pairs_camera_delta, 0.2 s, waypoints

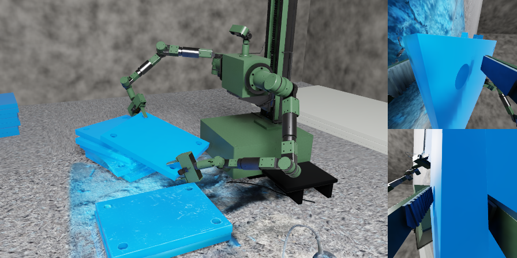R -329 -65 2202, 42 79 -43, -54 61 58, 59. L -111 223 1806, -81 23 55, -39 -90 -20, 86. Camera 965, 0 -94 -34

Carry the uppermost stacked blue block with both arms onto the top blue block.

R: position x=+0 y=+0 z=+0 grip=-12 | L: position x=-1 y=-1 z=+0 rotation rx=+0.1 ry=+0.0 rz=+0.2 grip=-14
